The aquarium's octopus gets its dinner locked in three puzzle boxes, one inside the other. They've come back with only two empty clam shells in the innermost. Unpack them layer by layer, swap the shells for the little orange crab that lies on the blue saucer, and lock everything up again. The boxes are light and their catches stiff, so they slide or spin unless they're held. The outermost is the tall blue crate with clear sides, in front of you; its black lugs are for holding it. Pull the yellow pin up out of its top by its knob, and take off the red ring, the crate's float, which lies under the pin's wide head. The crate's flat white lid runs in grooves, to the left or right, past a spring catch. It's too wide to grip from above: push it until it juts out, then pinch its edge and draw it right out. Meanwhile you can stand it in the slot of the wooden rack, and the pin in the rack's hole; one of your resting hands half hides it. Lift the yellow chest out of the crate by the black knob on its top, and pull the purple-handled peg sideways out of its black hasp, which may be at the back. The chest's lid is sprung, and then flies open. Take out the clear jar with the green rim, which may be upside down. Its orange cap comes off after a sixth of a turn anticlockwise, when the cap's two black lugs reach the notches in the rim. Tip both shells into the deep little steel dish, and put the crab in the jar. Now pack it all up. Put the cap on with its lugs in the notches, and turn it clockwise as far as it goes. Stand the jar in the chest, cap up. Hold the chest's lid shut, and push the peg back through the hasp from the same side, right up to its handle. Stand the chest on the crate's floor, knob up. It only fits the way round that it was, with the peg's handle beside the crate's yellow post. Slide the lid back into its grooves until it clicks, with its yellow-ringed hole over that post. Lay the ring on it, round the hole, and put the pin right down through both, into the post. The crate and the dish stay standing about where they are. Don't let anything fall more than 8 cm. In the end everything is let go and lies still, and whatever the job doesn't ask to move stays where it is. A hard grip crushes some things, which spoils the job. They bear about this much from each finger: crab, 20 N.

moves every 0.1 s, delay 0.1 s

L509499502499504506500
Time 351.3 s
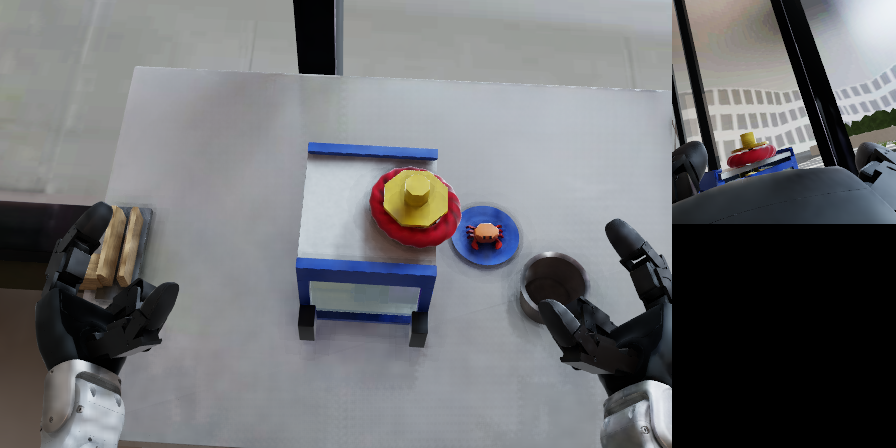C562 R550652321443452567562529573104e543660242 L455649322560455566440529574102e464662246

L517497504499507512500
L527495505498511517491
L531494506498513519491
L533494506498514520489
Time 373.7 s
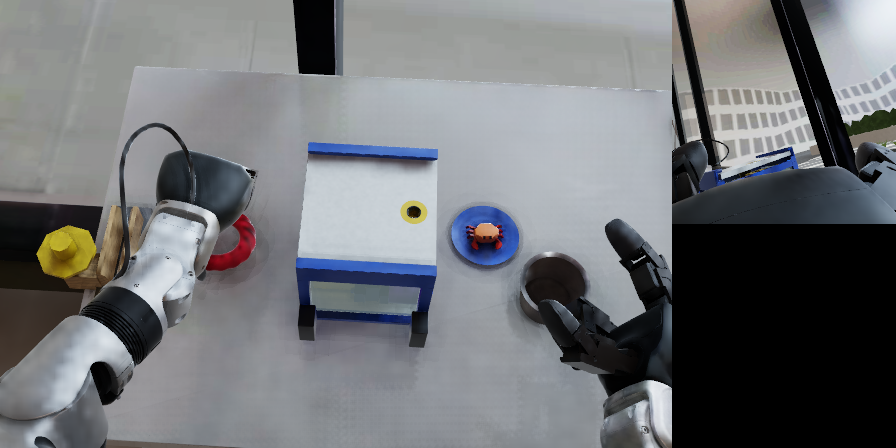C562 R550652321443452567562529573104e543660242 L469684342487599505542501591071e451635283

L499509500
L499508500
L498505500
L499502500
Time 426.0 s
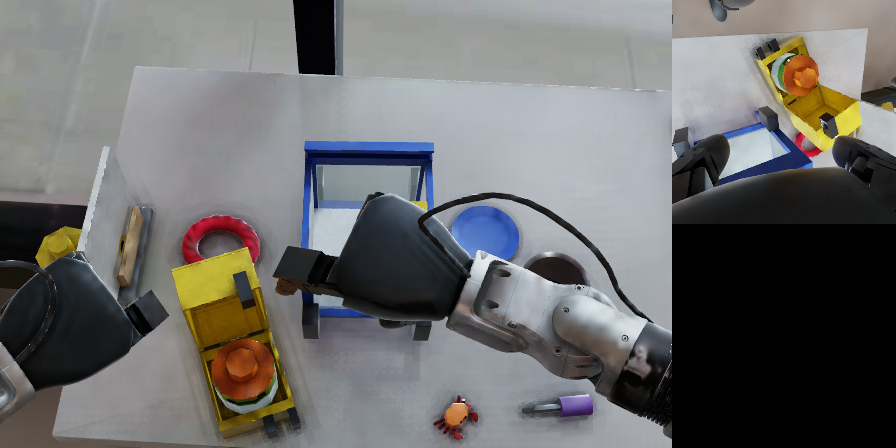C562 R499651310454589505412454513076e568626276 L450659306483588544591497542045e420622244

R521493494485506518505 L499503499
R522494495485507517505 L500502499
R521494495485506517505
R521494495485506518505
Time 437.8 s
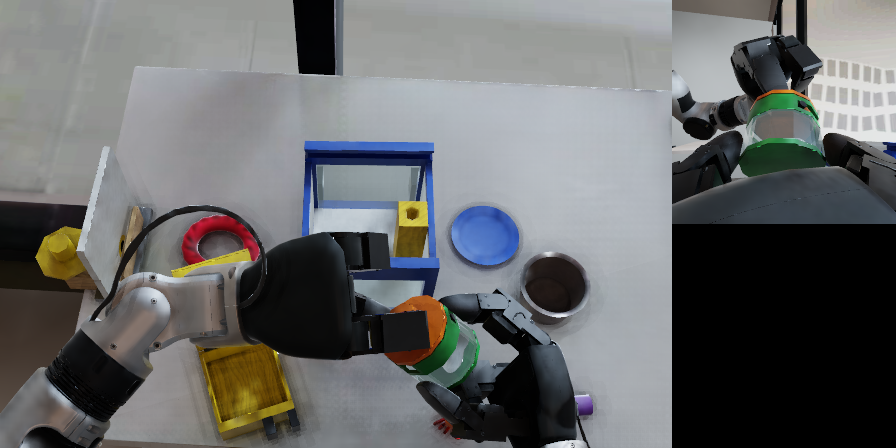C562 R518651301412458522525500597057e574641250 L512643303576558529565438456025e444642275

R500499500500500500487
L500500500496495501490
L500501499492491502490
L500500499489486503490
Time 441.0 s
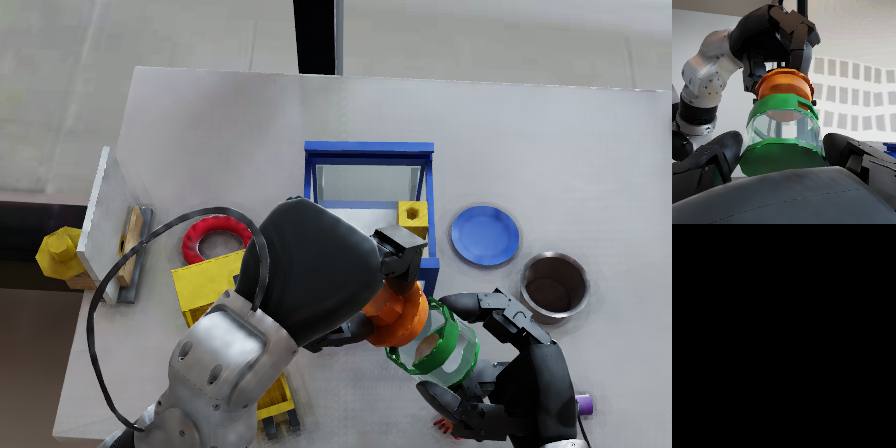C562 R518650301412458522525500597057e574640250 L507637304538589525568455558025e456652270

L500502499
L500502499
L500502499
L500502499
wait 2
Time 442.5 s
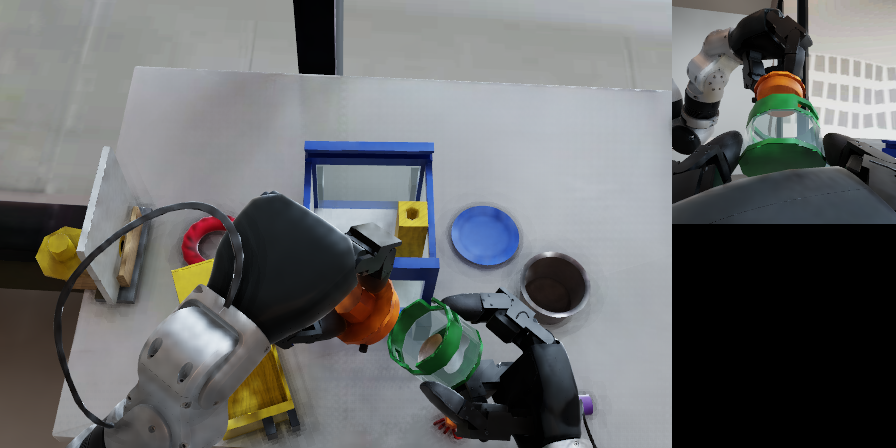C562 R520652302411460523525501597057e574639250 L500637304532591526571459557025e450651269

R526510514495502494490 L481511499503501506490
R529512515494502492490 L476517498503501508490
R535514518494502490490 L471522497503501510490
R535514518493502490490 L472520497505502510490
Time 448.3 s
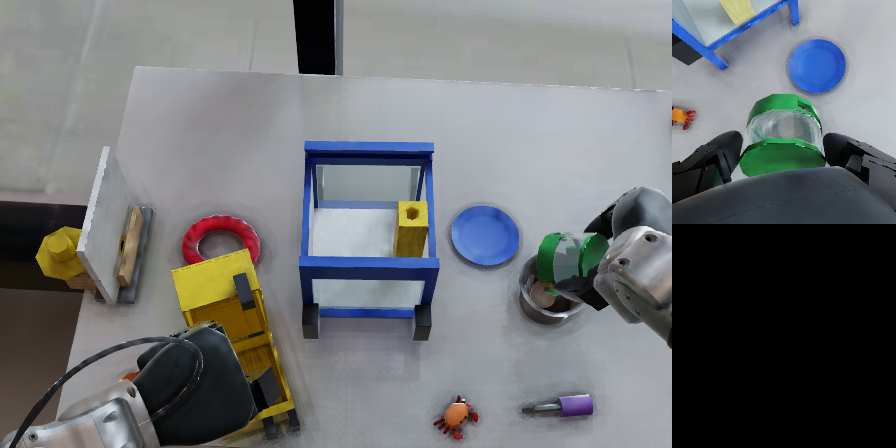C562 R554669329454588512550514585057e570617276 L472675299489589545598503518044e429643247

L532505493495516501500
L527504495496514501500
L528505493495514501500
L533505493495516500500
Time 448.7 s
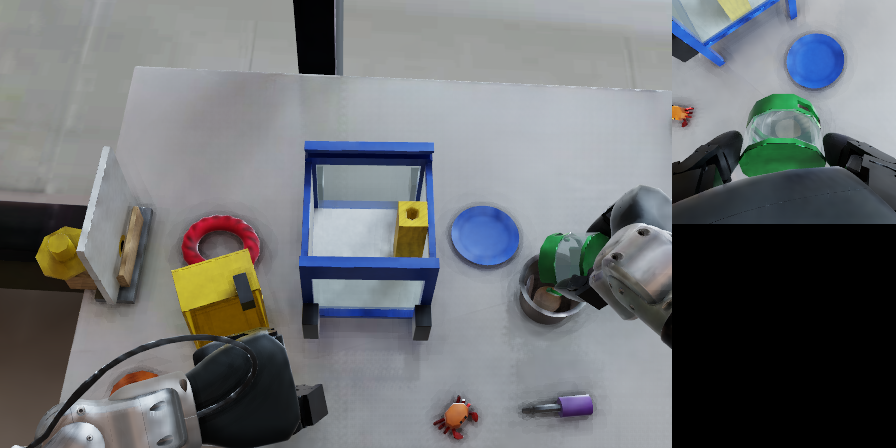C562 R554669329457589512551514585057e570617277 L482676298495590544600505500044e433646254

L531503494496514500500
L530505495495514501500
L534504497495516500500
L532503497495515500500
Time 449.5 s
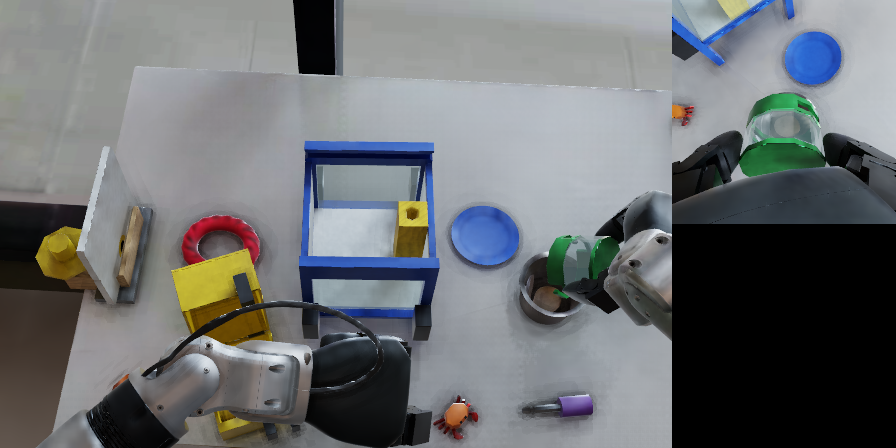C562 R556669328452587514552515584057e572617275 L506677297510593536593504463044e448648271

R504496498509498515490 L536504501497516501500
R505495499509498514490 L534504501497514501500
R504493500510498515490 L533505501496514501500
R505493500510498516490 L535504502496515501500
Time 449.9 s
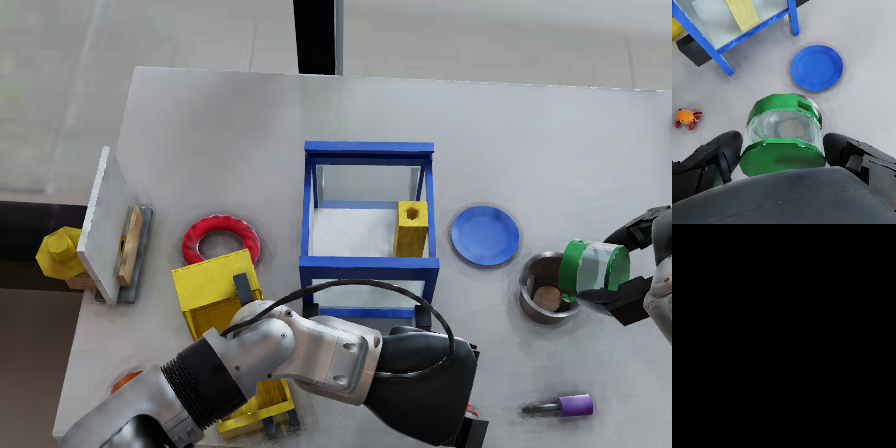C562 R559669327438576520549518585057e576617269 L519678298516594531585503447044e460645279

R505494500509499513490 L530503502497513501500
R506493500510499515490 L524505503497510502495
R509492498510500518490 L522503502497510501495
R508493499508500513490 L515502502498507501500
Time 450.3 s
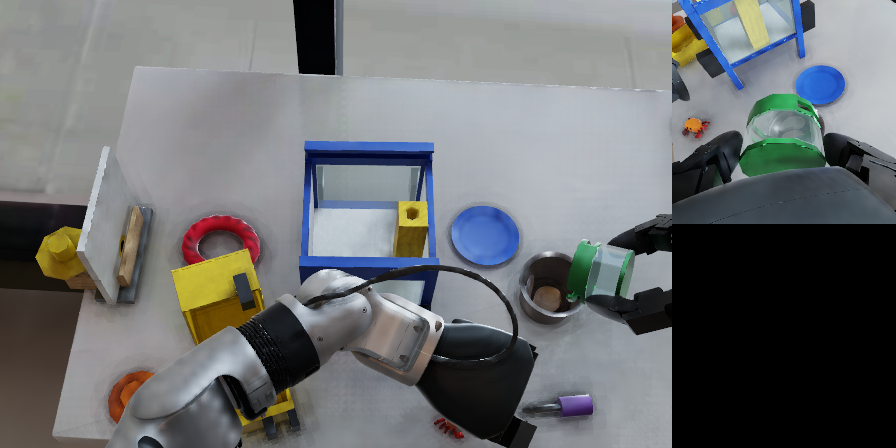C562 R561669325423559526544519588057e578618263 L532678298521595524573500432042e474638284

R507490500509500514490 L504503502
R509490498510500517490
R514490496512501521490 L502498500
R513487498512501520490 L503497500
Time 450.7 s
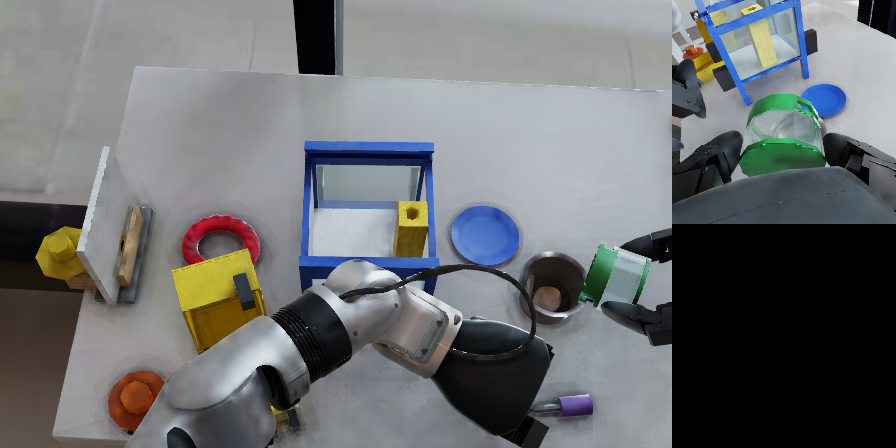C562 R563668324415543529541520589057e579620260 L532680299520595522572501431041e479635285

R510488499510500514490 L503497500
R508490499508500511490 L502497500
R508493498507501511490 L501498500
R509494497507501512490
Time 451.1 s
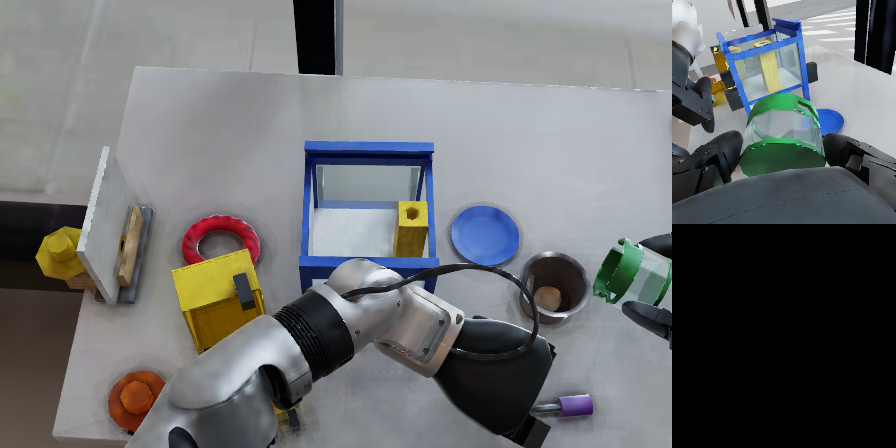C562 R566665323409525533538519591057e579623258 L532679299520595522572501431041e479635285

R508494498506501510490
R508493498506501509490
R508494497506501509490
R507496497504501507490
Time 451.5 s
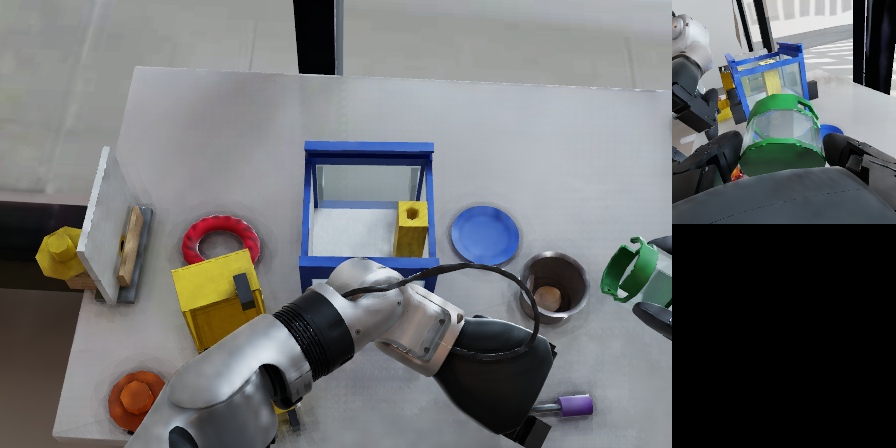C562 R568664322407511534536518592057e579626257 L532679299521595522572501431041e479635285

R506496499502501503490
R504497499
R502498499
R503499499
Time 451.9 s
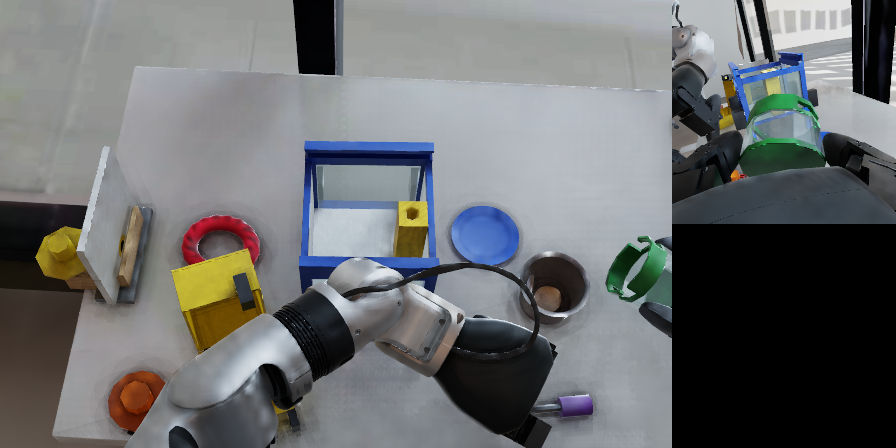C562 R569663322406507535535517592057e579627257 L533679299521595522572501431041e479635285

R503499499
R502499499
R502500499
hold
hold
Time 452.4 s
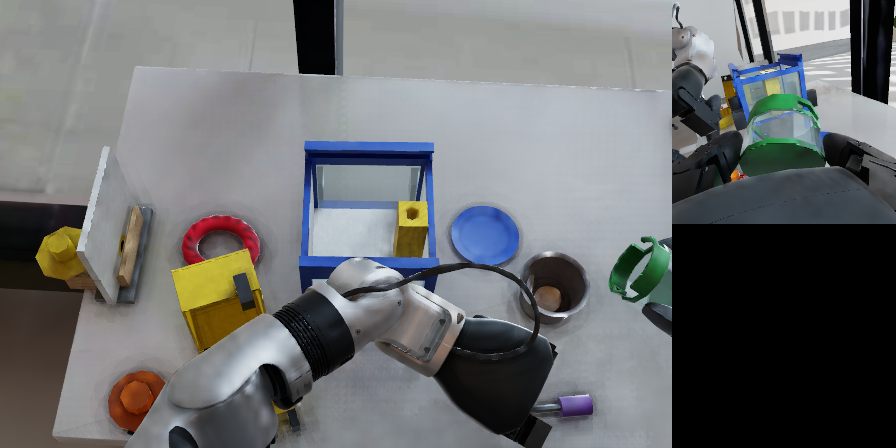C562 R569663322407506535536517592057e579627257 L533679299521595522572501431041e478636285

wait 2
L486499498500493500500
L471498497500487500500
L475494496501488498500
L481489495502490497500
L481491497501489498500
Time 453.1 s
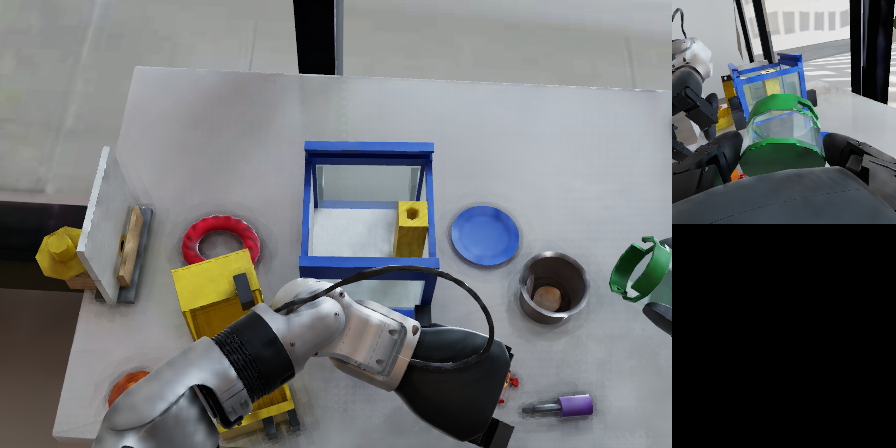C562 R569663322407506535536517592057e579627257 L523680298516596525580502440041e467642282

L478493498500489498500
L484492498501491498500
L488494499501493498500
L490496500500494499500
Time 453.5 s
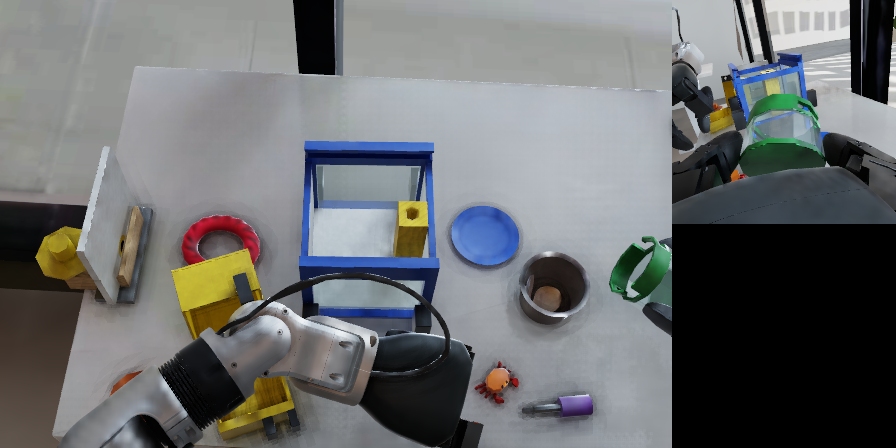C562 R569663322407506535536517592057e579627257 L515678296514595527587502451041e458646278

L491497500500494499500
L491498500500494499500
L491498500500495499500
L492498501500496499500
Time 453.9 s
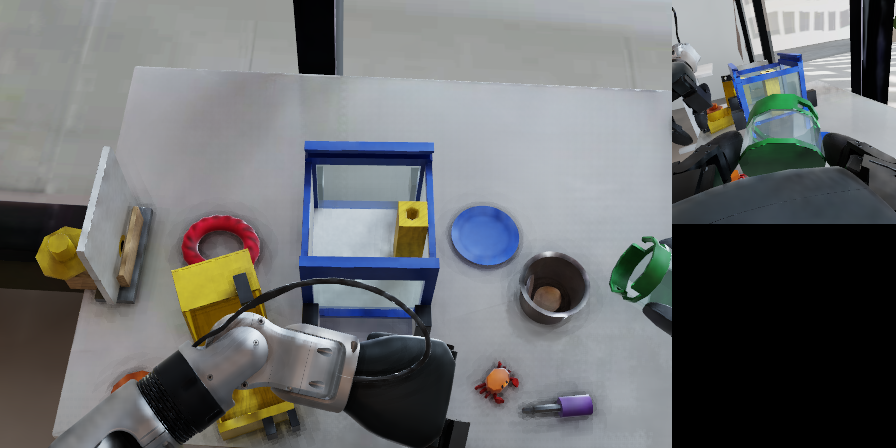C562 R569663322407506535536517592057e579627257 L513677296513595528589501455041e455647276

L492498500500495499500
L493499500500496500500
L495499500500497500500
L498499501
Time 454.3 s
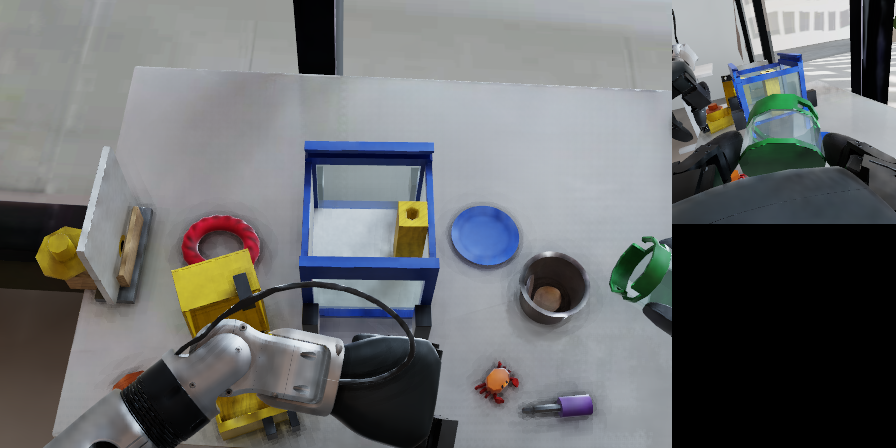C562 R569663322407506535536517592057e579627257 L511677296512595529591501458041e452648274

hold
hold
hold
L513500507504501497500
L527500512508504495500
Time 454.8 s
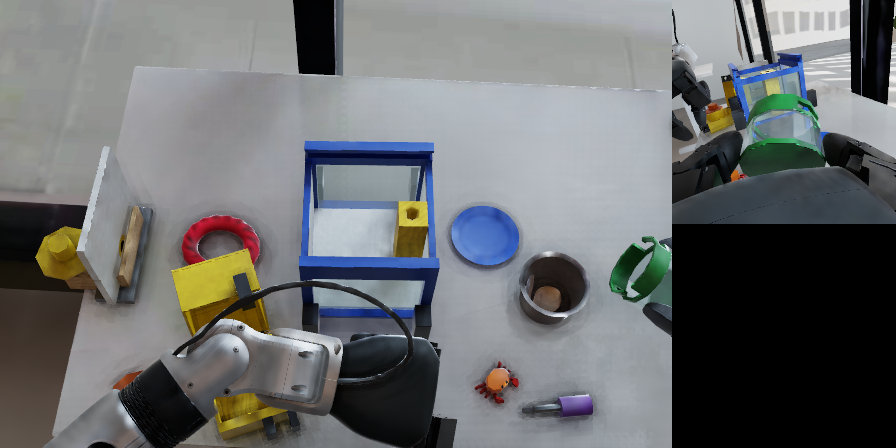C562 R569663322407506535536517592057e579627257 L511676296513595529591500458041e453648274

L524503512508504497500
L524505512508505499500
L528504514510506497500
L529503514510506497500
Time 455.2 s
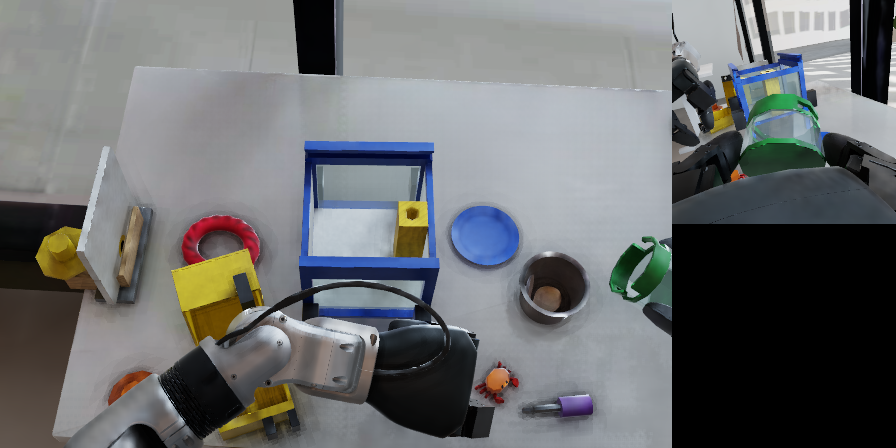C562 R569663322407506535536517592057e579627257 L521676300521591537588499453041e460647278

L528505515510505497500
L531505516511506497500
L523505513509504498500
L515509511508503499500
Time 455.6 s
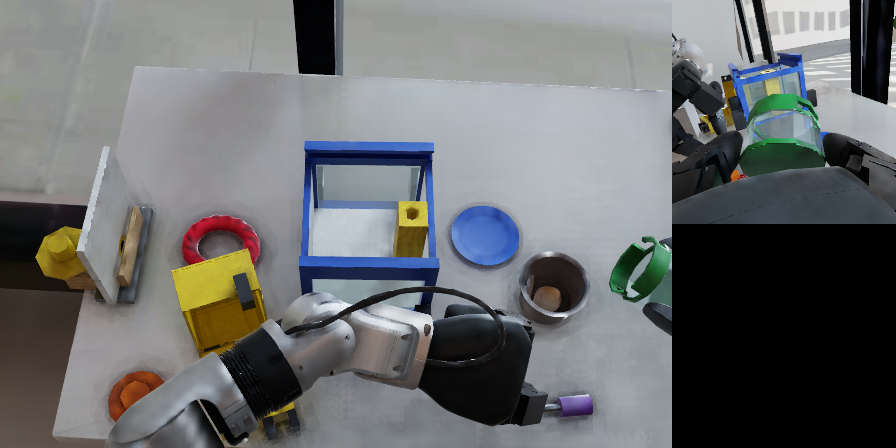C562 R569663322407506535536517592057e579627257 L533676305529585545584499446041e469644281

L513512509508504498500
L509517506508505498495
L503523504508504499495e507497501
L499523503506502500500e505497501
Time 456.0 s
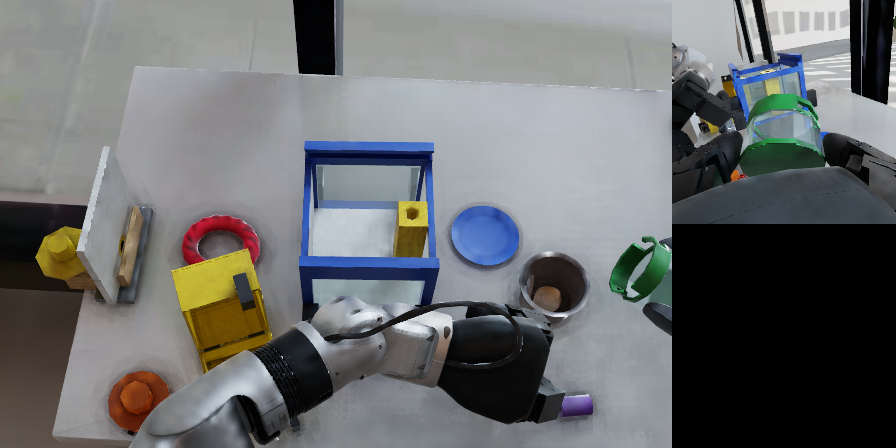C562 R569663322407506535536517592057e579627257 L537680308534580550582501443038e475642281

L500521500
L499519500
L499517500
L498513500
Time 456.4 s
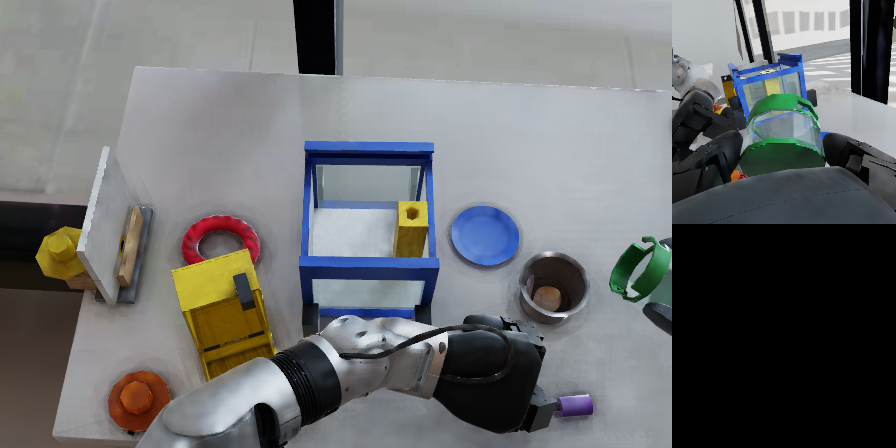C562 R569663322407506535536517592057e579627257 L537686308535578552582502442036e477642281

L498507501
L498504500
L499503499
L500502499501502501490
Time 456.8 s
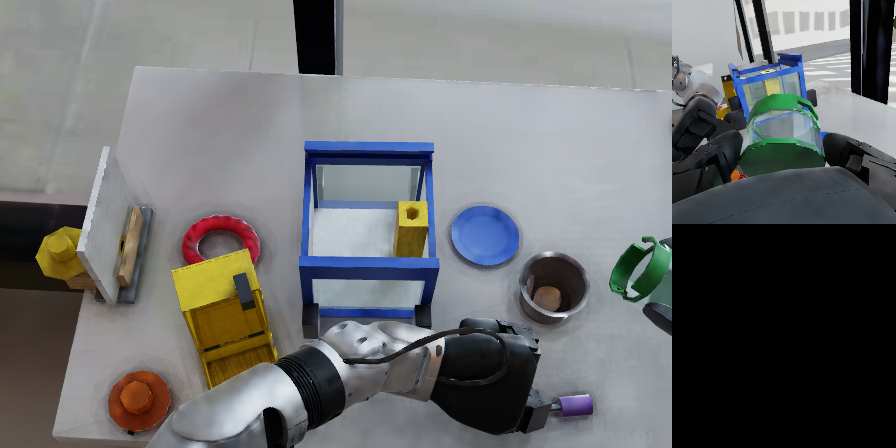C562 R569663322407506535536517592057e579627257 L537688308535578552582502443036e478642280

L500502499501502501490
L499502499501501501493
hold
hold
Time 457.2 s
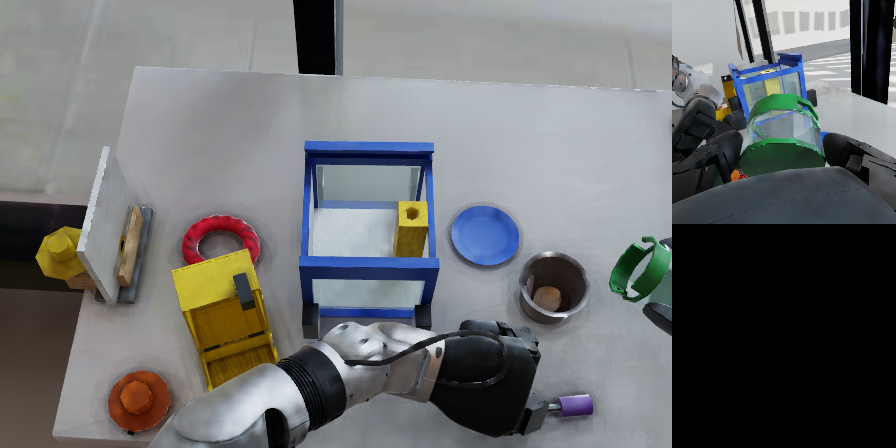C562 R569663322407506535536517592057e579627257 L537689308535578552581503442027e479643280

hold
hold
L500500500500500500490
L500500500500500500490
L500500500500500500493
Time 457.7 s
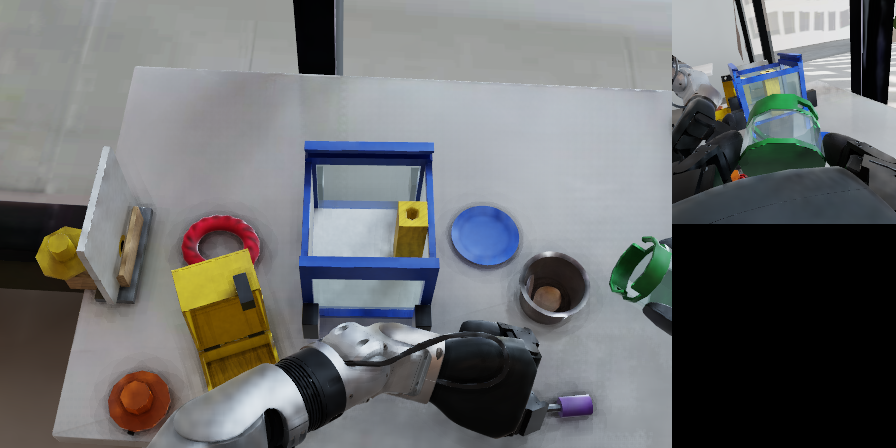C562 R569663322407506535536517592057e579627257 L537689308535578552581503441022e478643280

hold
hold
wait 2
L500500500500500500493
L500500500500500500493
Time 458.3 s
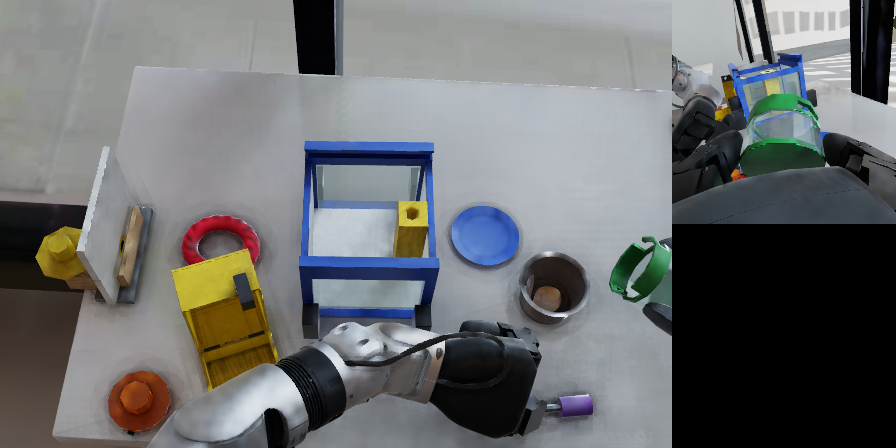C562 R569663322407506535536517592057e579627257 L537689308535578552581503441017e478643280

hold
hold
hold
L498492499500500500504
L496485497
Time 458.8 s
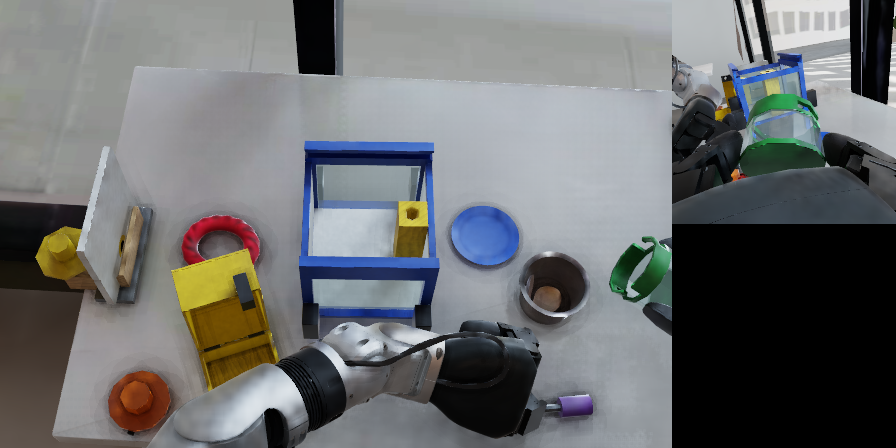C562 R569663322407506535536517592057e579627257 L537689308535577553581504441016e478642280

L497479494
L500475492e482492509
L501483494e489492507
L502491495
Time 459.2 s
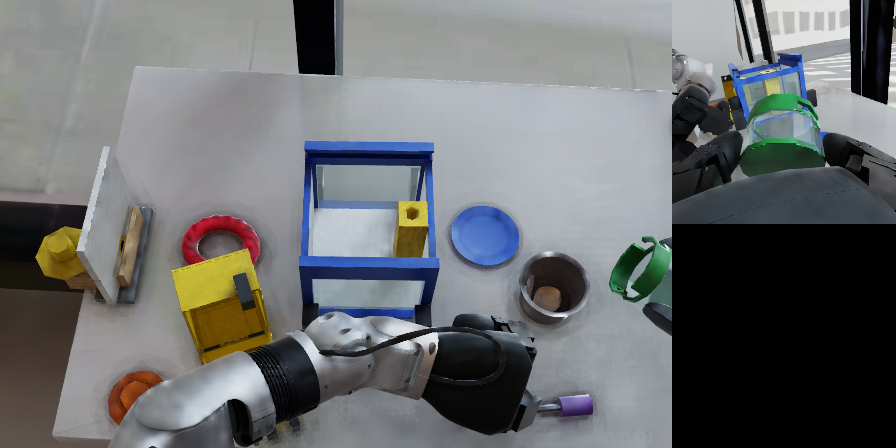C562 R569663322407506535536517592057e579627257 L534683307534577554581505442016e472642282

L503497497
L502497500
L501497501
L501497501
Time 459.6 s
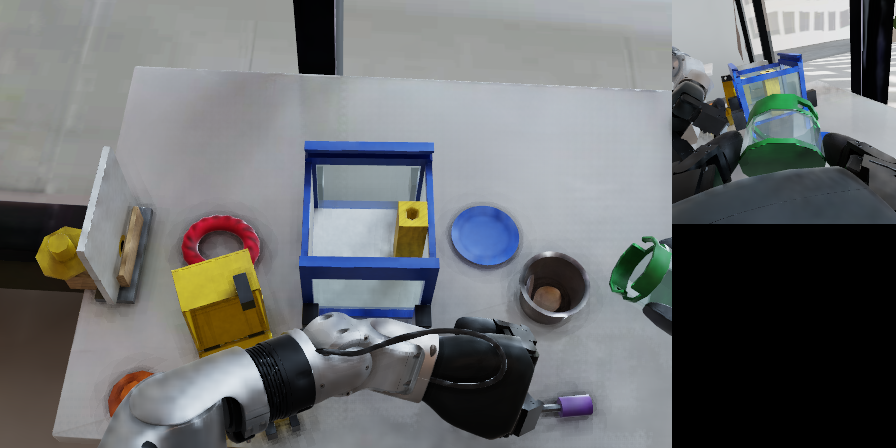C562 R569663322407506535536517592057e579627257 L534682306534578553581504441016e471641283

L501497501
L501498502
L500498501
hold
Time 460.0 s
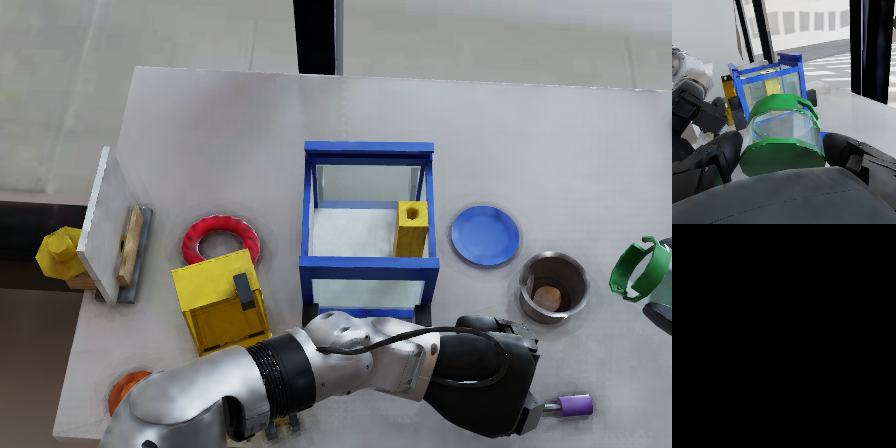C562 R569663322407506535536517592057e579627257 L535682306535578553581504441016e471640283

hold
hold
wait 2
R491498496502500505490 L492489497495501501500
R481496492504499509490 L483477493491502502500
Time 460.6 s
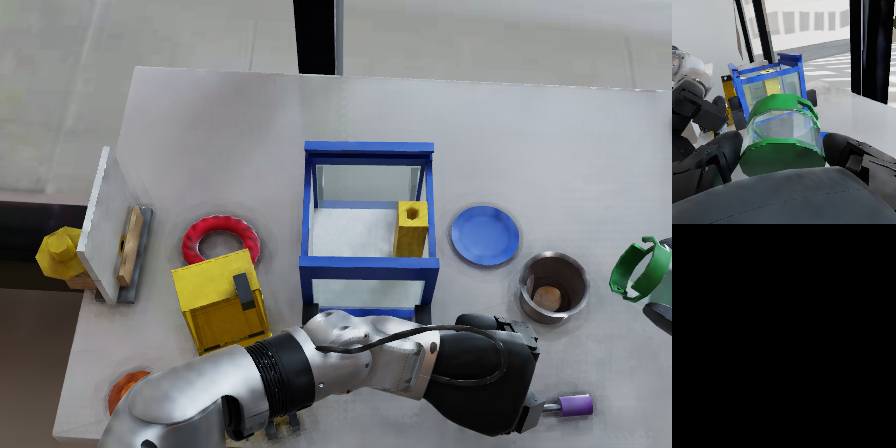C562 R569663322407506536536517592057e579627257 L534681306535578552581503441016e470640284

R479494493504499511490 L484474491491503501500
R477491494506499511490 L486470488490504500500
R477492493506499512490 L484468489489504501500
R474492491506498513490 L480464490488503501500
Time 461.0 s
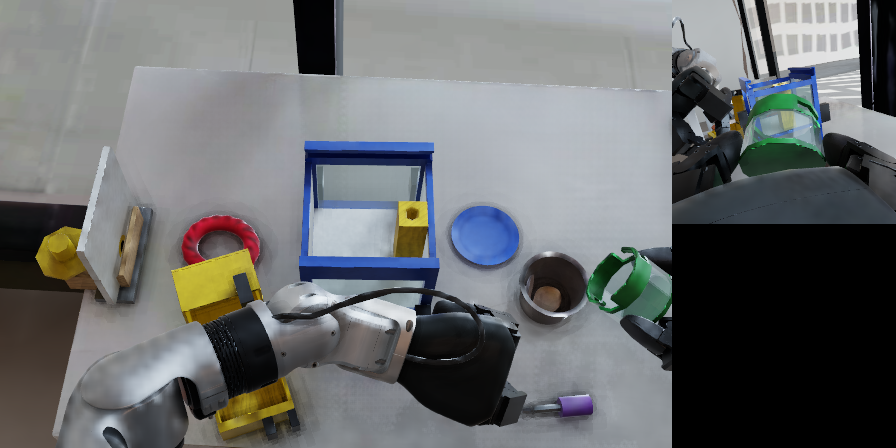C562 R563662318407494535534518593057e579628254 L528672304534584543580499439016e463636286

R480493495505499510490 L487474491490503500500
R479493495504499510490 L488472493490503500500
R477493493505499512490 L487468495489503501500
R473493490505498514490 L484462496487503501500
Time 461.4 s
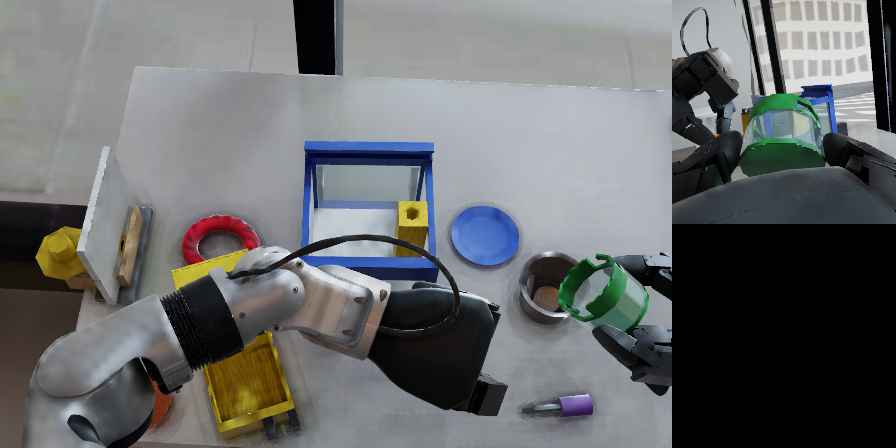C562 R556660316408481534531517594057e579629251 L522662302533589531578493437016e458631288

R480494493504499510490 L489472496489502500500
R479493493505499510490 L489471499488502500500
R475493491505499512490 L489467502487502501500
R470493489506498514490 L487461504486502501500
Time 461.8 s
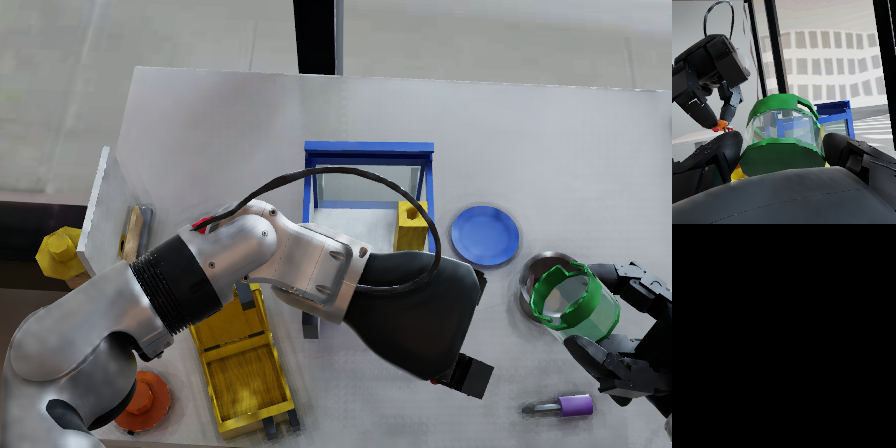C562 R548659312412465532528517595057e578633249 L517650301533593516575485436016e456623290

R466492487507497516490 L488465503486502501500
R461491485508496517490 L488470503487502501500
R470493488506497512490 L492481502491501501500
R469492487506496513490 L496491501495500500500
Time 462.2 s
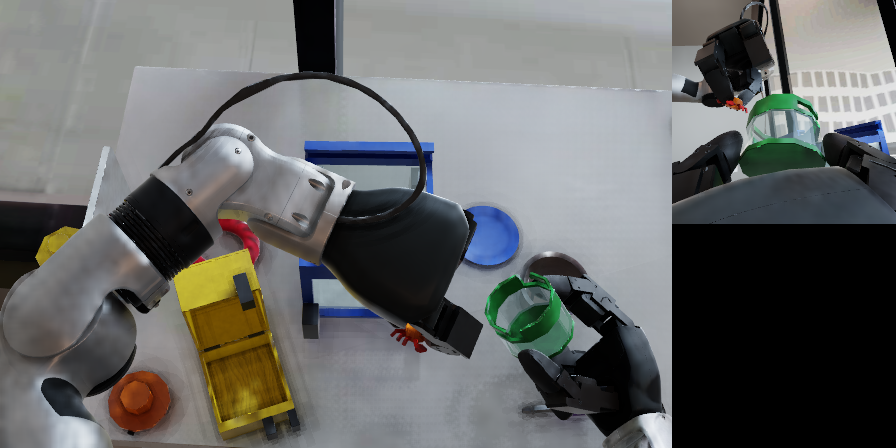C562 R538656309419448529524515596057e575639248 L514639302532595504574478436016e458615291

R467493485506496514490 L498498501
R469494486505496513490 L499499502
R474494487505497510490 L499499502
R476494488505497510490 L500499502
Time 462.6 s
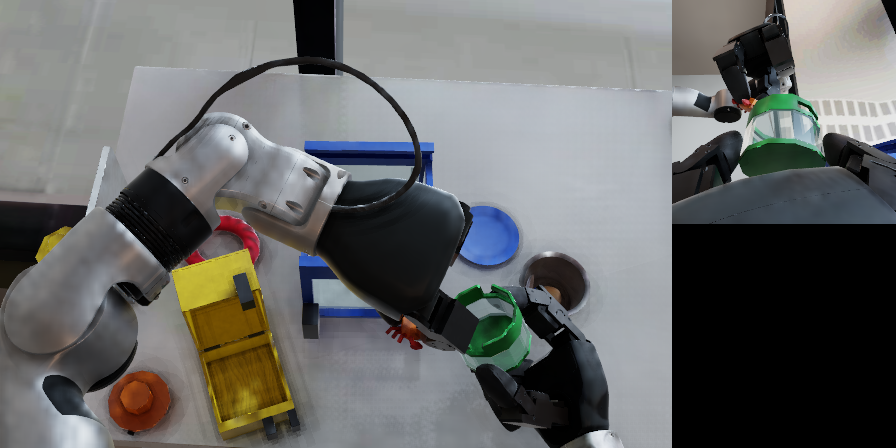C562 R529655305428435524521512597057e570646246 L514638302532595501573476436016e458614291

R476494488504497510490
R479495489503497508490
R483496491503497506490
R485496492503497505490
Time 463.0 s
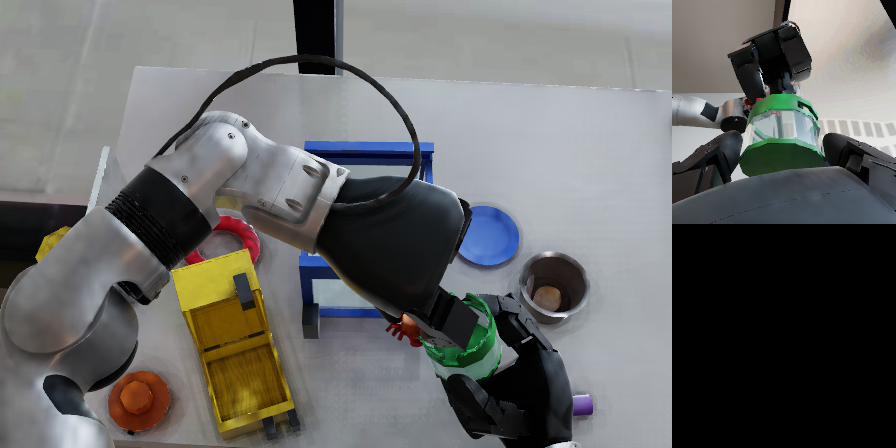C562 R524653303434427521519511598057e566649246 L514638302532595501574476437016e458614291

R487497492502497504490
R486497492502497504490
R486497492502497505490
R486497492502497505490
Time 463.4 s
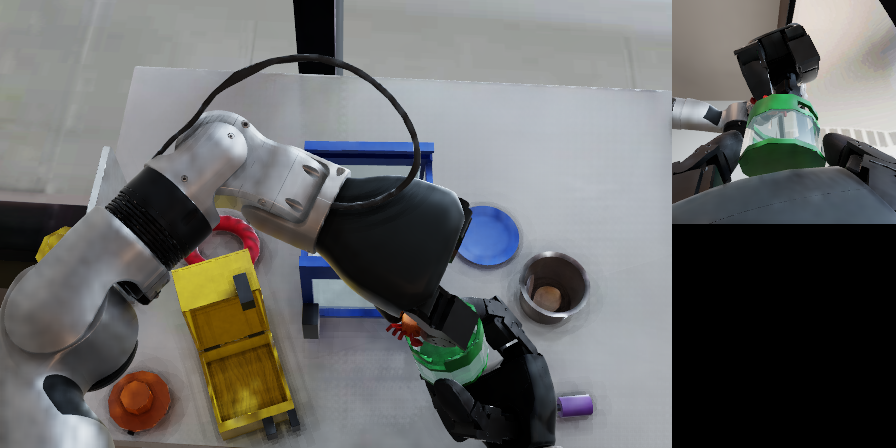C562 R521653302438424519519510598057e564651246 L514638302532595501574476437016e458614291

R488497492502497504490
R491497493502497502490
R492498494501497502490
R493498494501497501490
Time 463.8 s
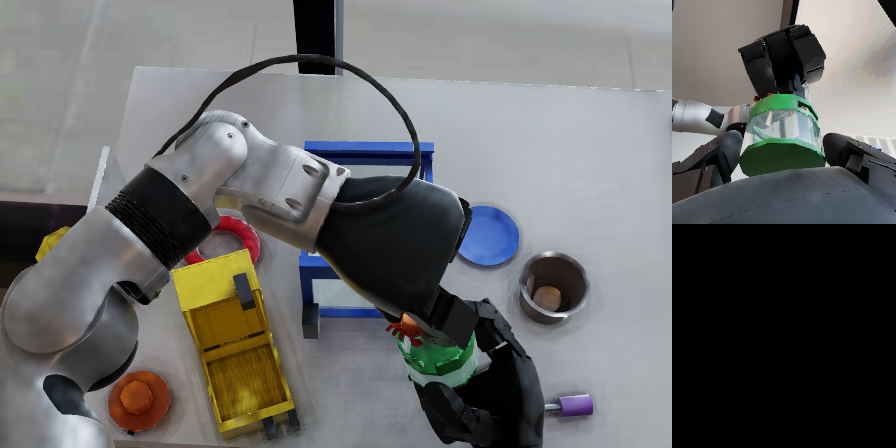C562 R519652302440422518518509598057e562652245 L514638302532595501574476437016e458614291

R493498495500497501490
R493498495501497501490
R495498496
R497499497
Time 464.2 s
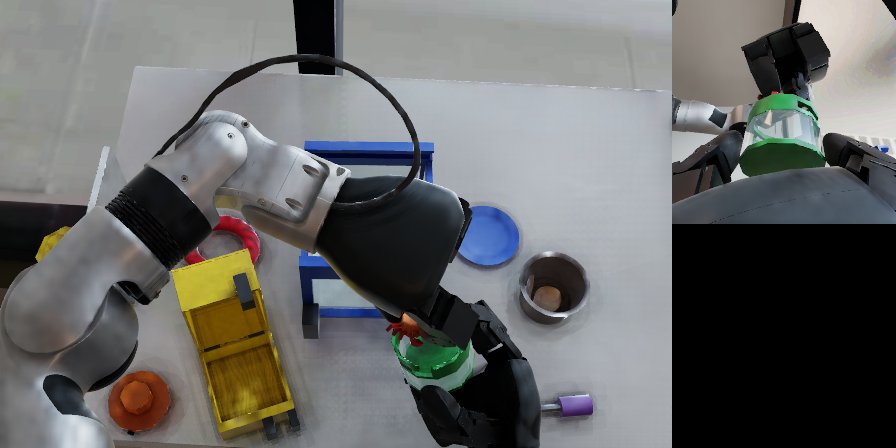C562 R518652301440422517517508598057e562652245 L514638302532595501574476437016e458614291

R498499498
hold
hold
hold
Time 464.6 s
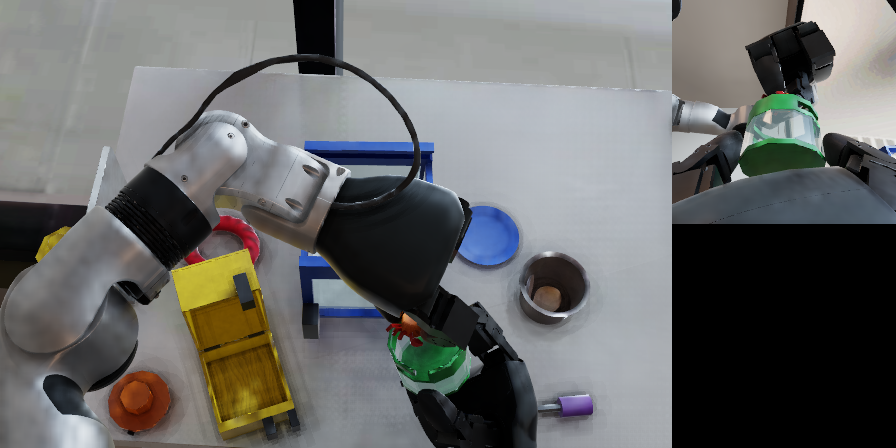C562 R518652300440422516516508598057e562652245 L514638302532595501574476437016e458614291

hold
L502504500499498500500
L505508500499497500500
L505512500499497500500
L504514499
